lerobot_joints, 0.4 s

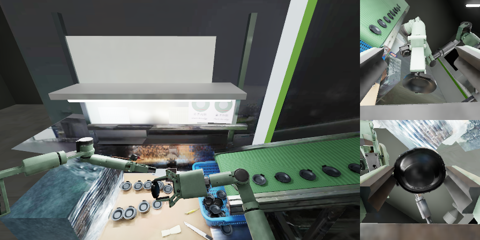R joints 123 -110 -74 -81 59 89 68, 498 90 332, 2 97 -25, -76 -15 -63, 59. L joints 36 56 -29 -63 -166 68 59, 551 117 380, -24 -97 1, -68 18 71, 75. Torso joints 673. Base. Camera 95 0 843, 90 0 -44, 0 -100 0
{"right_j1.pos": 122.8, "right_j2.pos": -109.5, "right_j3.pos": -73.9, "right_j4.pos": -81.3, "right_j5.pos": 59.4, "right_j6.pos": 88.6, "right_j7.pos": 67.9, "right_grip.pos": 79, "left_j1.pos": 35.6, "left_j2.pos": 56.2, "left_j3.pos": -28.6, "left_j4.pos": -63.4, "left_j5.pos": -165.9, "left_j6.pos": 68.3, "left_j7.pos": 59.5, "left_grip.pos": 100, "t1.pos": 672.6, "forward.pos": 0.0, "left.pos": 0.0, "turn_left.pos": 0.0}

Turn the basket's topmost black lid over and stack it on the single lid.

{"right_j1.pos": 113.4, "right_j2.pos": -112.5, "right_j3.pos": -66.5, "right_j4.pos": -88.5, "right_j5.pos": 69.2, "right_j6.pos": 81.8, "right_j7.pos": 58.0, "right_grip.pos": 71, "left_j1.pos": 35.6, "left_j2.pos": 56.2, "left_j3.pos": -28.6, "left_j4.pos": -63.4, "left_j5.pos": -165.9, "left_j6.pos": 68.3, "left_j7.pos": 59.5, "left_grip.pos": 100, "t1.pos": 672.6, "forward.pos": -0.2, "left.pos": 0.0, "turn_left.pos": 0.0}
